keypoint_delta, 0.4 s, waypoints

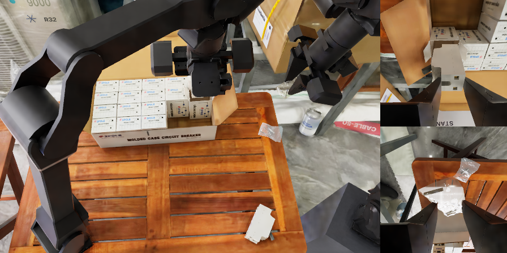R 225 508 408, -34 94 -2, 8 1 -100, 27. L 22 466 410, -3 94 34, -100 -1 -7, 23. Camera 636, 1 86 51, 100 -1 0

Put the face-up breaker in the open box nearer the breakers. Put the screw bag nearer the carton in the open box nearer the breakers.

R500500500501501495500501505 L500505501509501499488500499
